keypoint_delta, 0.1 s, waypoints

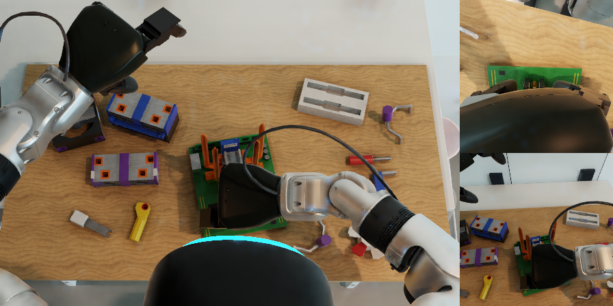R 11 819 241, 0 100 -1, -98 0 -22, 41, tips -31 58 136, -31 106 128, -56 40 57. L -96 634 390, 43 82 38, 65 -57 51, 79, tips 11 38 133, 9 130 136, 43 42 57. Camera 859, -1 92 38, 100 1 0

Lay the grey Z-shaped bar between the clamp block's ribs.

R500476500508500505491500504 L500500499504497504499503499t500501500i500499500
